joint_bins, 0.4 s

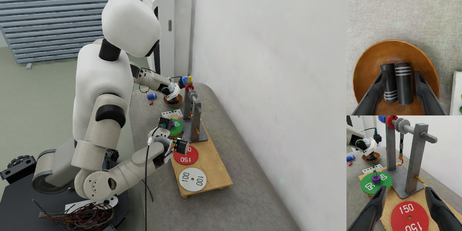R joints 21 -45 -11 -42 40 32 11, 197 -146 243, 60 78 -20, 80 -61 2, 46. L joints -39 32 -38 42 -38 16 33, 316 293 35, 47 25 -85, 5 -96 -26, 33. Camera 41 -712 827, 19 73 -66, 97 -25 0

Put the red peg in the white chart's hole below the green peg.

128 128 128 128 128 128 128 255 133 136 129 108 128 134 138 186
